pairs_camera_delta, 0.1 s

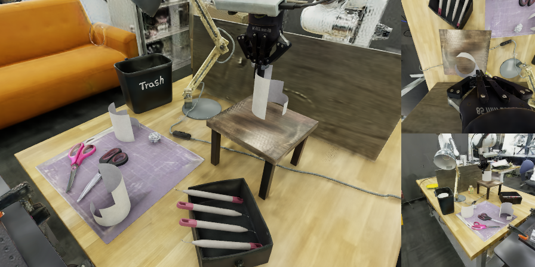R 142 -147 589, 2 82 57, -71 -39 58, 4. Camera 486, -1 -79 -61

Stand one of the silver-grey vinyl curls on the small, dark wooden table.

position x=+3 y=+1 z=+10 rotation rx=+2.2 ry=-1.3 rz=+0.2 grip=-4
